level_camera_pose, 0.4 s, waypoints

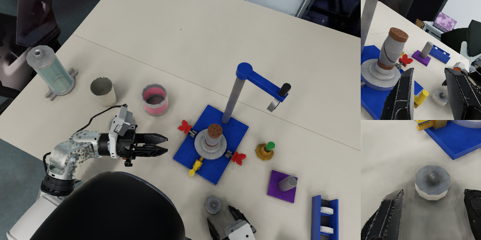R 96 669 44, -42 45 79, 88 0 48, 55. L -40 562 186, 100 0 -1, -1 -50 -87, 29. Camera 697, 0 92 40, 100 0 0
R524667261458545579588500548055 L490641297600500499499450413029

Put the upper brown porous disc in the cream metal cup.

R525645293452528583587500550056 L490641297600500499500450413028
